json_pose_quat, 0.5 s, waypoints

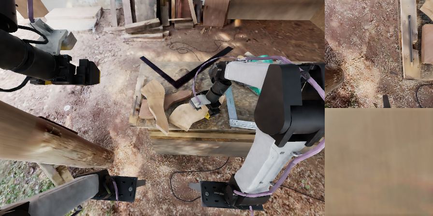R 354 -168 24, -13 23 -97, 89 45 -1, 79. L 274 270 309, 48 -1 -88, 1 -100 2, 94. Camera 40 9 545, 52 5 -85, 5 -100 -3
{"right": {"position": [0.354, -0.168, 0.024], "rotation": [0.115, -0.522, -0.842, -0.063], "gripper": 0.079}, "left": {"position": [0.274, 0.270, 0.309], "rotation": [0.008, 0.968, 0.006, 0.250], "gripper": 0.094}}

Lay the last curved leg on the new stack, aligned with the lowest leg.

{"right": {"position": [0.359, -0.172, 0.093], "rotation": [0.116, -0.526, -0.840, -0.062], "gripper": 0.038}}
